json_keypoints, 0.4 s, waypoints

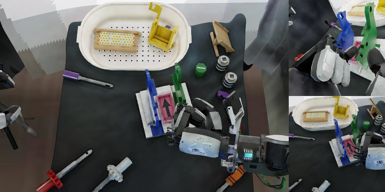R 426 -51 89, 83 26 -50, 30 -95 0, 21, tips 15 98 79, 17 50 84, 20 76 14, 36 76 4, 53 77 -6. L 382 339 185, 42 -83 -37, 90 33 28, 39, tips 43 -102 62, 39 -38 65, 22 -65 6, 36 -66 -10, 51 -64 -22. Camera 148 15 843, 36 5 -93, 8 -100 -2
{"right": {"points": [327.1, -81.4, 149.1, 420.1, -30.8, 89.0, 432.4, -70.4, 89.0], "thumb": [15.4, 97.7, 79.3], "index": [16.7, 50.4, 83.7], "middle": [20.0, 76.1, 13.7], "ring": [35.9, 76.3, 4.1], "little": [52.8, 76.7, -5.9]}, "left": {"points": [332.4, 438.6, 229.7, 409.1, 348.9, 193.1, 355.8, 329.4, 176.7], "thumb": [42.7, -102.4, 62.2], "index": [38.7, -38.4, 65.4], "middle": [22.1, -65.3, 5.9], "ring": [36.0, -66.0, -10.0], "little": [51.0, -64.3, -22.3]}}

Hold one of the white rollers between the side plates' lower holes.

{"right": {"points": [352.6, -112.3, 195.1, 444.8, -55.7, 132.1, 460.1, -125.8, 132.3], "thumb": [13.2, 107.7, 81.3], "index": [15.8, 39.1, 86.8]}, "left": {"points": [332.4, 438.7, 229.4, 408.6, 348.8, 192.6, 356.7, 329.8, 176.7], "thumb": [42.8, -101.8, 62.1], "index": [38.7, -39.0, 65.3]}}
